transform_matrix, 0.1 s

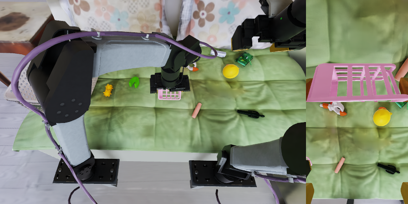R 278 -276 310, 45 0 -89, 0 -100 0, 93. L 287 -56 106, 29 -7 -95, 3 -100 9, 89. Camera -83 1 570, 55 1 -83, 2 -100 0
right matrix: 0.891 -0.004 0.454 0.278 -0.005 -1.000 0.000 -0.276 0.454 -0.002 -0.891 0.310; gripper: 0.093
left matrix: 0.957 0.025 0.291 0.287 0.049 -0.996 -0.074 -0.056 0.288 0.085 -0.954 0.106; gripper: 0.089

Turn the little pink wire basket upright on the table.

left matrix: 0.938 0.346 0.014 0.276 0.345 -0.932 -0.109 -0.053 -0.024 0.107 -0.994 0.087; gripper: 0.048
